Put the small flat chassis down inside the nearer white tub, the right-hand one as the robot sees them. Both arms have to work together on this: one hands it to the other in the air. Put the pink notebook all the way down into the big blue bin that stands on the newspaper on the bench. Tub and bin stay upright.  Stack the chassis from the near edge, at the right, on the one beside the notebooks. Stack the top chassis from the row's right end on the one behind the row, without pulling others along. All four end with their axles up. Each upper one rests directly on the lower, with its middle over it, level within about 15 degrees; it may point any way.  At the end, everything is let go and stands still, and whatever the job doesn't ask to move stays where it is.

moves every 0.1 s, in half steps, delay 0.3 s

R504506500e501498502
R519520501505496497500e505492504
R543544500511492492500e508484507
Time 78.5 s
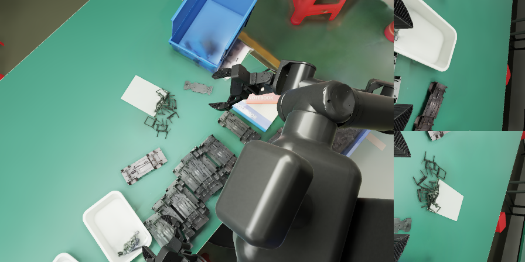C578 R512753339420559508511501599106e632676298 L460751214431558543552499585105e574682149

R569564493513486486500e512474510
R589578480514480484500e515468515
R610586464515472481500e516462517
R629590440512464480500e517460518
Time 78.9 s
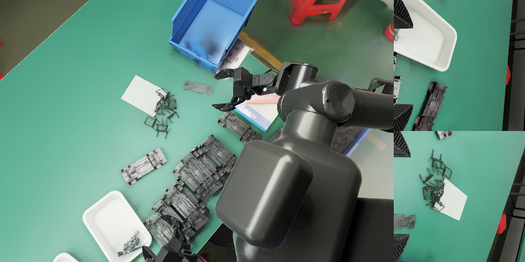C578 R518759339421561508505493600106e633673299 L460751214431558543552499585105e574682149

R647588419508458477500e515458519
R663580402503456476500e513456520
R672564388497454477500e511458521
R678546383491454480500e509460520
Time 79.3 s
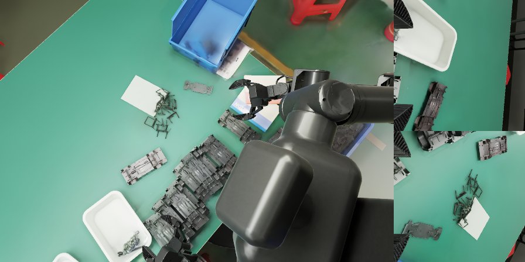C578 R545776326430571493474483595106e636665303 L460751214431558543552499585105e574682149

R671528387488458482500e507466517
R653514400486464482500e505472513
R619502425488474486500e504478512
R576500455493484490500e502486508
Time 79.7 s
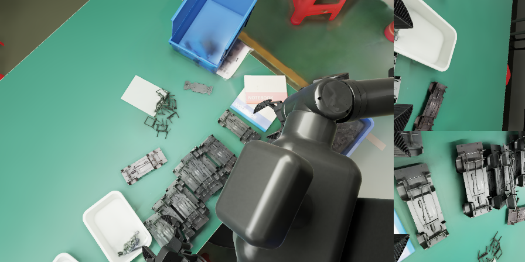C578 R574784306443577472447491584106e638659306 L460751214431558543552499585105e574682149

R534500482495494496500e500494504
R509500495
hold
hold
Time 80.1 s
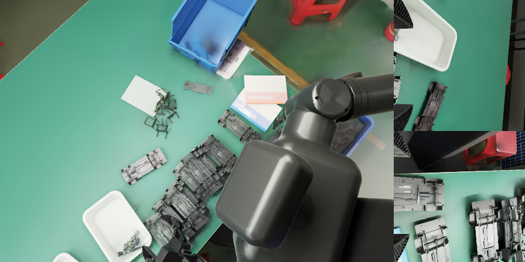C578 R590784295453579461436500577106e638655307 L460751214431558543552499585105e574682149

hold
R499516498501500502480
R496532497499500503480
R492546498500500504483
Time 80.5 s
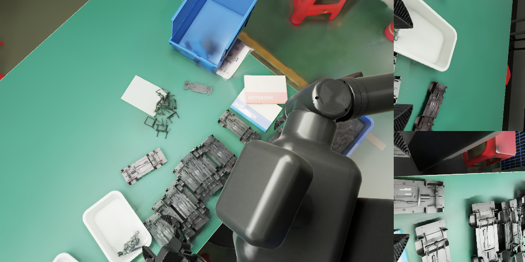C578 R590784295453579461436500577106e638657308 L460751214431558543552499585105e574682149

R490552498500500504491
R493550499
R493548499
R496544500
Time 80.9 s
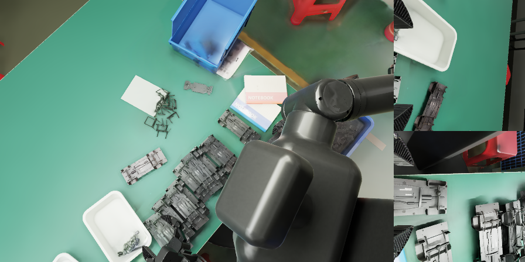C578 R590793294451578460436499576086e635665308 L460751214431558543552499585105e574682149

R496540500
R498524501500500500460
R497508499500500500460
R499502498500502500466
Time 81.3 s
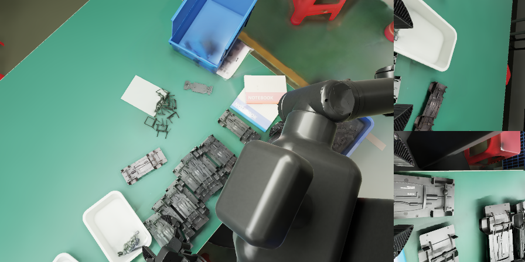C578 R589800294451577460436499576086e632672308 L460751214431558543552499585105e574682149

R499500498500500500477
R500500500500500500477
R500500500500500500477
hold
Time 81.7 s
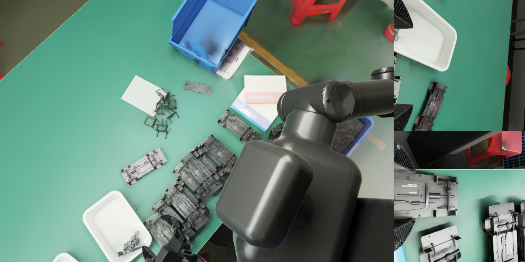C578 R589801294451577460436499577069e632672308 L460751214431558543552499585105e574682149

hold
R500478500
R500454500
R488430495500496500490
R476422493500494500490
R453436484501488502490
R441458479501484502490
R430470478499484503490
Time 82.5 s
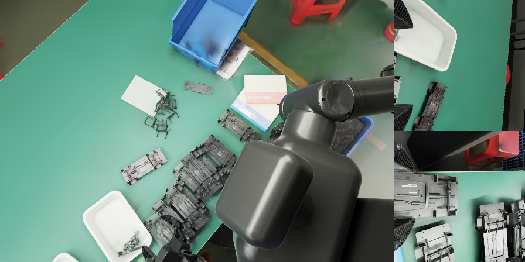C578 R587790294452578459435499576069e635665308 L460751214431558543552499585105e574682149

R428474479499484503490
R427476478501482502490
R423476480502480504490
R422476480500476504490
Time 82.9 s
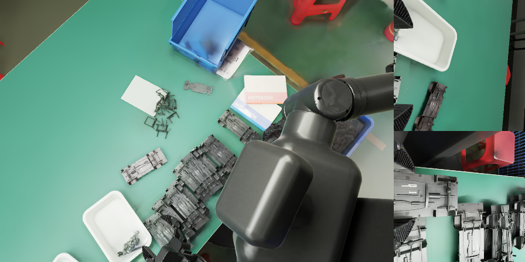C578 R574784289458578454426500567069e636660310 L460751214431558543552499585105e574682149

R423478482499474503490
R426480489499468503490
R432482495500462504490
R448488509502460504490
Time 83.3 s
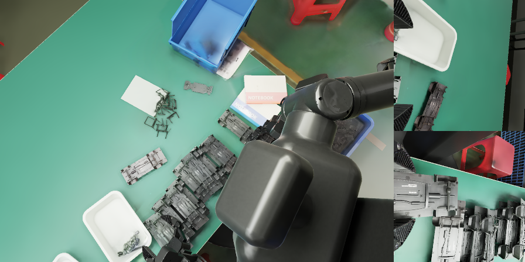C578 R562781286467578447415500553069e633663316 L460751214431558543552499585105e574682149

R461494516502460504490
R475498522501460502490
R488504529501460502490
R495508532501460502490
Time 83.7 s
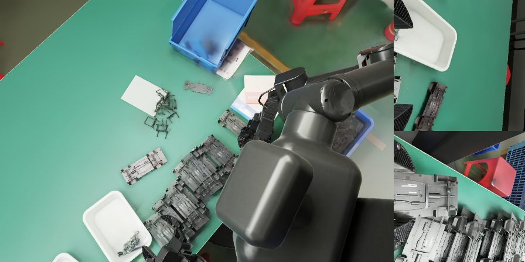C578 R554779286480578441405499531069e627669325 L460751214431558543552499585105e574682149

R495508534502460499490
R495508534502460499490
R493508533501460502490
R494508535501460502490
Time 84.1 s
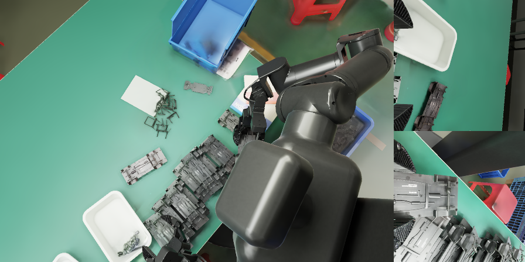C578 R553780292498578438400499502069e616673336 L460751214431558543552499585105e574682149

R494508535502460499490
R494508535502462499490
R491508534501462502490
R493508533501462502490
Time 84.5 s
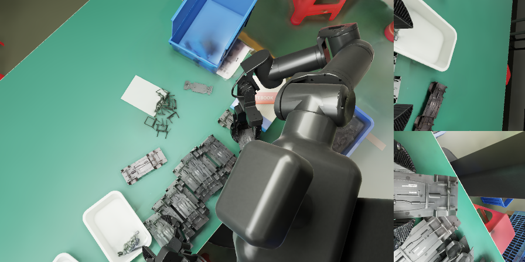C578 R554781299519578441405500470069e604679342 L460751214431558543552499585105e574682149

R491508530501462502490
R492504518501478502490
R490504515500482500490
R500504516500478500490
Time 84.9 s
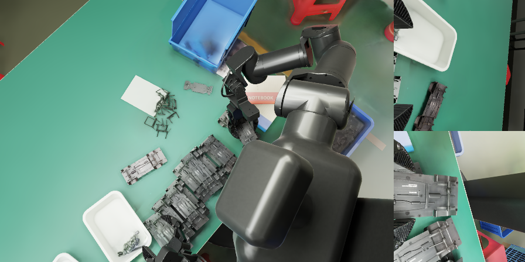C578 R554782304533579447415500447069e596684344 L460751214431558543552499585105e574682149

R492504515498480501490
R496504514500484500490
R495504512500484500490
R498502513500482500490
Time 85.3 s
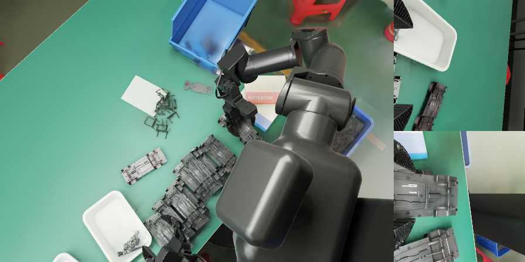C578 R553783308539579452423500436069e590687344 L460751214431558543552499585105e574682149

R496504514500482500490
R498502508500490500490
hold
hold
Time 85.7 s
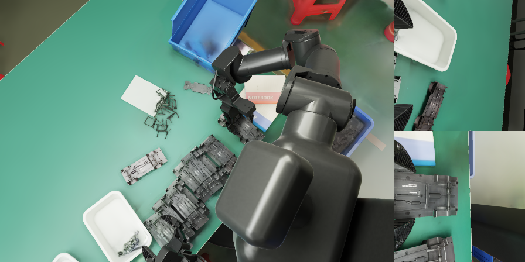C578 R553783310545579458432500427069e585689344 L460751214431558543552499585105e574682149

hold
R498516501503500501490
R496532500
R494536497502500499490
R495536498
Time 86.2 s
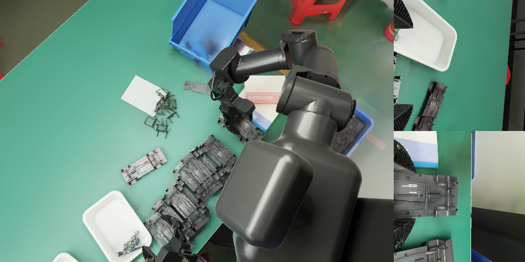C578 R553785311546579459432501426069e583691343 L460751214431558543552499585105e574682149

R497530499
R499526498
R499516498
R498510496
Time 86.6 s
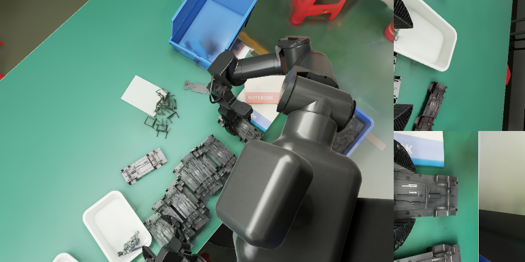C578 R552792311546579460433502426069e580694340 L460751214431558543552499585105e574682149

R497504499500500500520
R497500499500500500520
R499500498500500500518
R499502498500500500508
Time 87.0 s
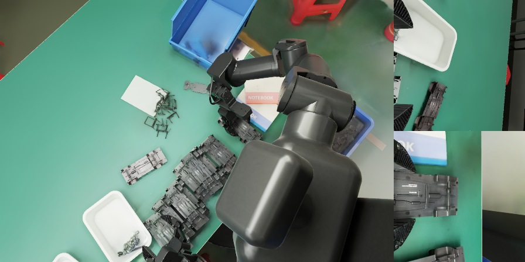C578 R552794311546579460433502426075e579696339 L460751214431558543552499585105e574682149

R500490500
R500476500
R500450500
R500430500
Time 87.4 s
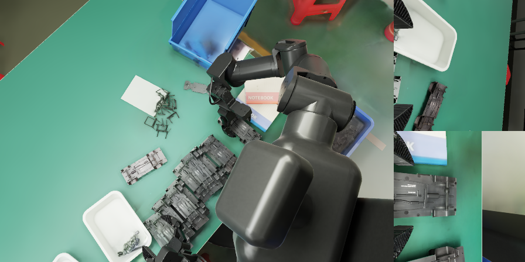C578 R552793311546579460432502426088e580695340 L460751214431558543552499585105e574682149

R500426500e530446543
R502432499e523444542
R504460500
R504486498
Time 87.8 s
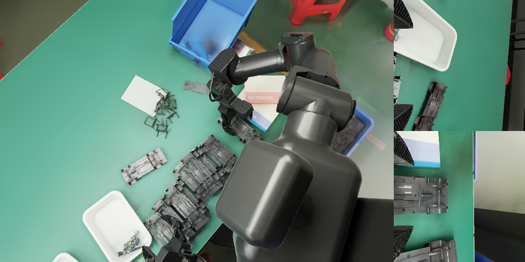C578 R552781311546579459432502427088e584690344 L460751214431558543552499585105e574682149

R503498496
hold
hold
R490502485494502501500e494508494
